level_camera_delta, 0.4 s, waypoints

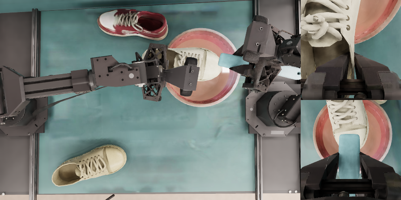R 225 587 120, -48 87 9, 26 4 97, 31. L 38 677 108, 28 95 16, -12 20 -97, 3. Camera 854, 0 100 3, 100 0 0

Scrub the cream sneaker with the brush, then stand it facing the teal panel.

R496501484535491491469 L500487519499499500497
